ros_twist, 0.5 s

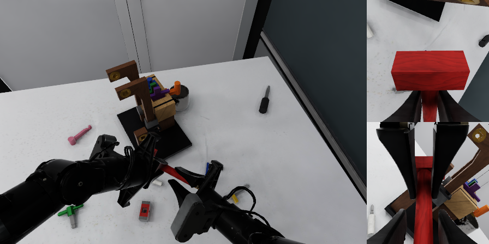R 271 -71 167, 80 55 -23, 54 -51 66, 28. L 299 -34 174, 35 -57 -74, 54 -52 66, 15. Camera 81 -54 646, 57 -9 -81, -16 -99 0

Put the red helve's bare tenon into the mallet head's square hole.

right_twist: {linear: {x: -0.029, y: -0.019, z: 0.008}, angular: {x: 0.00, y: 0.00, z: 0.00}}
right_gripper: {position: 0.029}
left_twist: {linear: {x: 0.000, y: 0.000, z: 0.000}, angular: {x: 0.00, y: 0.00, z: 0.00}}
left_gripper: {position: 0.000}
